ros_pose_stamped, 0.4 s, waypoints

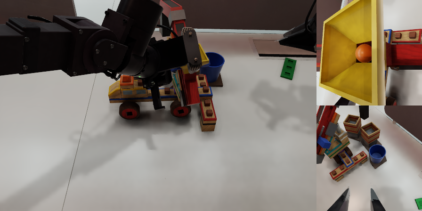R 391 -230 231, 45 64 -62, 81 -58 -2, 26. L 364 16 170, 62 -44 -65, -78 -19 -60, 16. Camera -74 40 533, 68 -2 -74, 0 -100 2
right_pose: {position: {x: 0.3910, y: -0.2296, z: 0.2310}, orientation: {x: -0.803, y: -0.408, z: -0.383, w: 0.204}}
right_gripper: {position: 0.0264}
left_pose: {position: {x: 0.3641, y: 0.0159, z: 0.1701}, orientation: {x: -0.652, y: 0.634, z: -0.412, w: 0.062}}
left_gripper: {position: 0.0159}

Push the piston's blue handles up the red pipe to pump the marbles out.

right_pose: {position: {x: 0.3909, y: -0.2298, z: 0.2309}, orientation: {x: -0.804, y: -0.408, z: -0.382, w: 0.204}}
right_gripper: {position: 0.0269}
left_pose: {position: {x: 0.3523, y: 0.0143, z: 0.1566}, orientation: {x: -0.628, y: 0.664, z: -0.405, w: 0.037}}
left_gripper: {position: 0.0000}
